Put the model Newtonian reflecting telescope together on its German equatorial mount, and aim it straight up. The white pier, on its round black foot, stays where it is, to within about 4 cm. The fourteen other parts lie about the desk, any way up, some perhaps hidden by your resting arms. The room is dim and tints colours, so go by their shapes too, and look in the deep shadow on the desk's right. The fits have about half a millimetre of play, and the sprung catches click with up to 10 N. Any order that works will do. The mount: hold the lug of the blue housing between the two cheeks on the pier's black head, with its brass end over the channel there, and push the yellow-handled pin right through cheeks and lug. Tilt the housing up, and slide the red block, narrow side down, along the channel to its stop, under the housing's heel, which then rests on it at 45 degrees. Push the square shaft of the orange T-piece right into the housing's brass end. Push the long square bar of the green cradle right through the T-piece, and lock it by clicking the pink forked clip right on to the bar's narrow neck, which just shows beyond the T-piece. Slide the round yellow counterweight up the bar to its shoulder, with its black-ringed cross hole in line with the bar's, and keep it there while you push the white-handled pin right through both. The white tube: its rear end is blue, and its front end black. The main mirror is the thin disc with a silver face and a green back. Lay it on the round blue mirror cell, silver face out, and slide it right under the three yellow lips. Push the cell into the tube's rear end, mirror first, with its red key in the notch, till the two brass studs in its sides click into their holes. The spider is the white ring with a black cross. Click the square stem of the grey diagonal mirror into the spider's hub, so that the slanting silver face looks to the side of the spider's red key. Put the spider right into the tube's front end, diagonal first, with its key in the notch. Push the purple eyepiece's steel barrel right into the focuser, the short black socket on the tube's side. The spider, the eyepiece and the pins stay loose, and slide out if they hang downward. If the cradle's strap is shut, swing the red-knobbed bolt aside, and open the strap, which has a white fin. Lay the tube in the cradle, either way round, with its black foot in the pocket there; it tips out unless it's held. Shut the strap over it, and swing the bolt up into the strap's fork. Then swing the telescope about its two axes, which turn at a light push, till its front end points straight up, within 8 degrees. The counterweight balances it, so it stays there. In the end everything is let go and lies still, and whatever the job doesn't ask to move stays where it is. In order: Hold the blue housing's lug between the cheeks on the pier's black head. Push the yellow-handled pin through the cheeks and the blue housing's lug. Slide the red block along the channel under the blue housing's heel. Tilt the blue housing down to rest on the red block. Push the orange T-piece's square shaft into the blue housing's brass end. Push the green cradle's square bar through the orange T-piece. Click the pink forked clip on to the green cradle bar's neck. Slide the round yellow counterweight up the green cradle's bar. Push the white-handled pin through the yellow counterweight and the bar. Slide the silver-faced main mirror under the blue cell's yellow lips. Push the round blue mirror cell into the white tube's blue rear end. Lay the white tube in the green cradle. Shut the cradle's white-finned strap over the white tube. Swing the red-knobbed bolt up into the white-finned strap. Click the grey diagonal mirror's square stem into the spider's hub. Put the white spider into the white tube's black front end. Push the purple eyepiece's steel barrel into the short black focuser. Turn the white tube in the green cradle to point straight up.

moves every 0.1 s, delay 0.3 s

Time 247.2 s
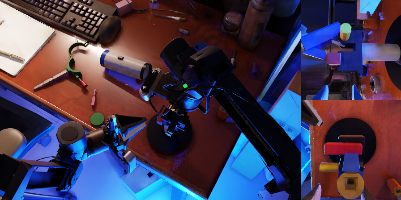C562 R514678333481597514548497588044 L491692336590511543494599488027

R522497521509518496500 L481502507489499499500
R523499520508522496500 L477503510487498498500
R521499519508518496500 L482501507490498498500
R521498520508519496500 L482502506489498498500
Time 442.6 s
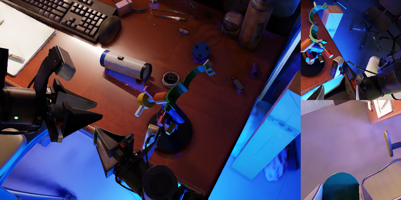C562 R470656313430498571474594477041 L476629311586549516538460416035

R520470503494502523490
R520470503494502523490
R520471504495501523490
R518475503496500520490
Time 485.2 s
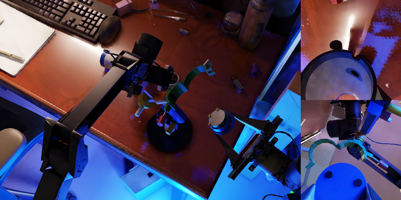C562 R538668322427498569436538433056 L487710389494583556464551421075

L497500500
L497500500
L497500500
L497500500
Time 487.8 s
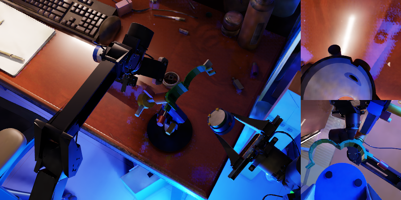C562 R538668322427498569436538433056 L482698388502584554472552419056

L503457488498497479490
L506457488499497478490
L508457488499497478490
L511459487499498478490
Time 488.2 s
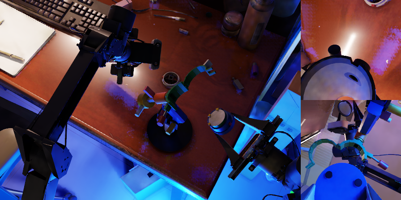C562 R538668322427498569436538433056 L484683384522584550490552415056

L512460486499498478490
L514460487501498477490
L515459488502499477490
L517458488502500476490
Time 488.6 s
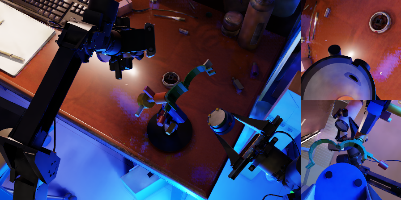C562 R538668322427498569436538433056 L486670379541578548507549413056

L519458487502500476490
L520458486502501476490
L520458485502502477490
L518458481502503477490
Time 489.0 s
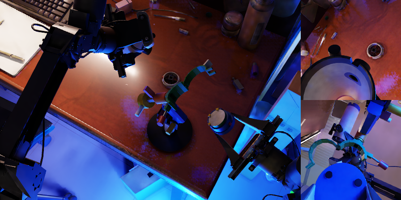C562 R538668322427498569436538433056 L491658374560565548522544413056

L517458479502503477490
L515456475502504476490
L514456473502504476490
L510457469501505477490
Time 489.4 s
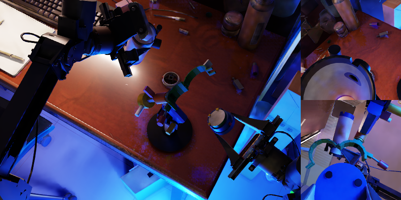C562 R538668322427498569436538433056 L497647367575548546533534412056

L508457467501506477490
L504458463501506477490
L502459460500506477490
L503463462500508478490
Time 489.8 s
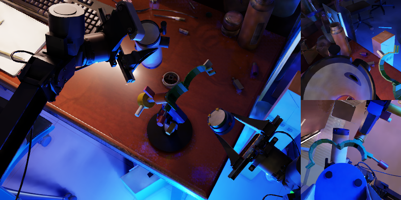C562 R538668322427498569436538433056 L500635356587526542537522410056

L504469465499510479490
L506480470498511481490
L507486473497512482490
L510495479497514484490
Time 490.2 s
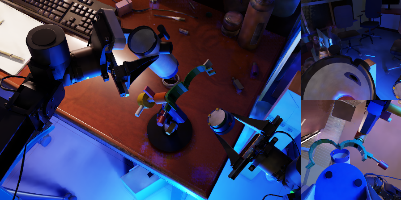C562 R538668322427498569436538433056 L500625344593506535535510407056

L512501483496515485490
L513508489496515488490
L512510493496514491490
L510508495498511493490
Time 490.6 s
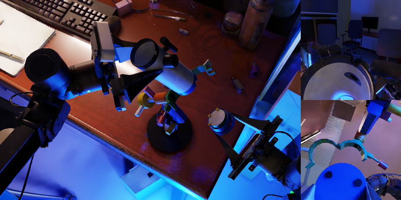C562 R538668322427498569436538433056 L503624335597489520520496402056

L506502495500506495490
L504501496500505497490
L504501498500505497490
L505504499499505497490
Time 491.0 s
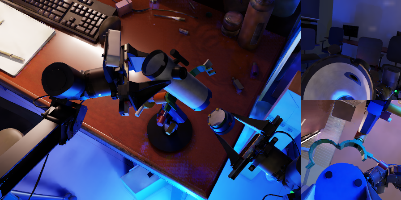C562 R538668322427498569436538433056 L509630332598480504501487401056

L504502498500504497490
L503499498501503497490
L503499498501503498490
L503500499500503498490
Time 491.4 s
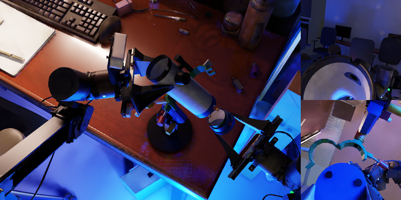C562 R538668322427498569436538433056 L510633331598478498494484401056

L503500499500503498490
L502498500
L501496500
L500494500
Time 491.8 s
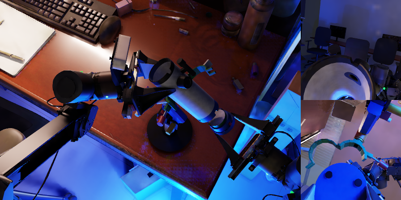C562 R538668322427498569436538433056 L511635331597477494489483402056

L500495501
L500495501
L500496501
L500496501
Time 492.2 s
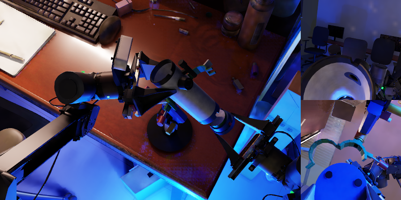C562 R538668322427498569436538433056 L512635330597477493488483402056

L500496501
L500496501
L500496501
L500496501
L500496501
L500497501
L500498501
L500498501
L500498501
L499498502
L499498502
L500498502
L500498502
L499499502
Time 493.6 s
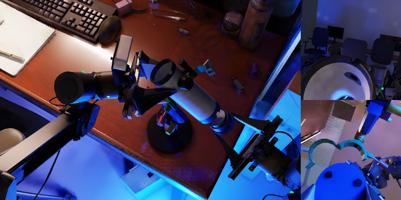C562 R538668322427498569436538433056 L512634330597476492488484402056

L499499502
L500499502
R498498500
R496496500 L499499502
R495494500499501499490 L499499502
R495495500 L500499502
R495497501
R495498501 L499499502
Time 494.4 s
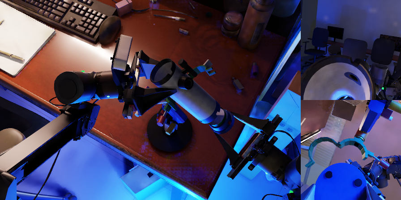C562 R537666322428497569435538434056 L512634330597476492488484402056

R495497501 L500499502
R496496501 L500499502
R497498500 L499499502
L500499502
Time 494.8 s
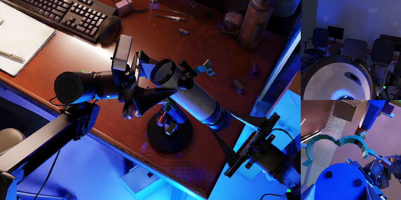C562 R536664322428498569435538434056 L512634330597476492488484402056

hold
L500499502
L499499502
L500499502
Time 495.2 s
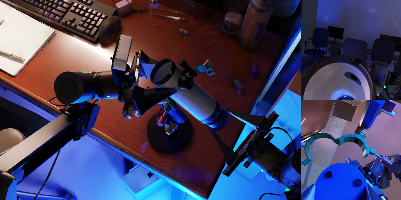C562 R535663322428498570435538434056 L512634330597476492488484402056

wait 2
R499498501
R498497501
R497496502500499499490
R497497502
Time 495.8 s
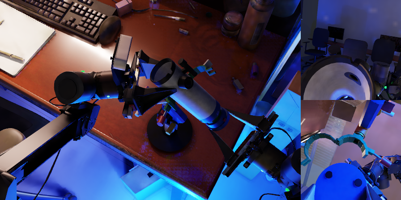C562 R535663322428499569435538434056 L512634330597476493489484402056

R497498501
R496499500
R497498501
R497497501
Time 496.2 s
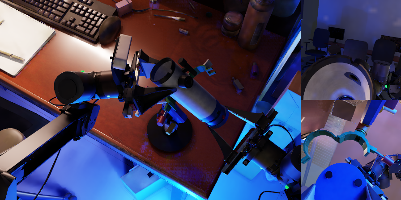C562 R534662323427499569436539433056 L512634330597476493489484402056

R497498501
R497498501
R498499501
hold
